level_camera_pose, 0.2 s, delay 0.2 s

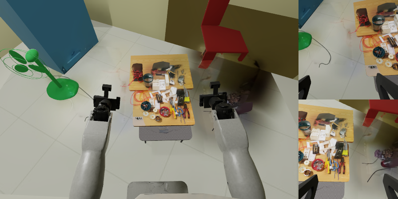R 335 710 438, 8 60 80, 99 -15 2, 89. L -236 724 429, -10 63 77, 98 18 -1, 89. Base. Camera 1373, -1 86 50, 100 1 0
R584677360508560580599485502089 L441681357490563577598518499089 B500500500

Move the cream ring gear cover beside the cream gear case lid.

B520501500
